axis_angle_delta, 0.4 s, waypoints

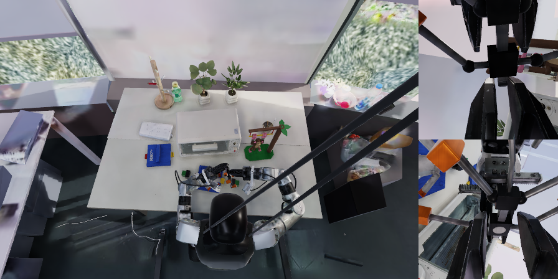R 264 -19 187, 10 95 -31, -20 32 93, 25. L 296 -1 184, 43 -83 37, 17 -32 -93, 8. Camera -84 47 1137, 47 3 -88, 5 -100 -1

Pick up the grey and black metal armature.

right position: -0.2 0.0 -0.2; rotation: -0.15 0.60 0.79 3.5; gripper: 2.4
left position: 0.0 0.0 0.0; gripper: 0.0
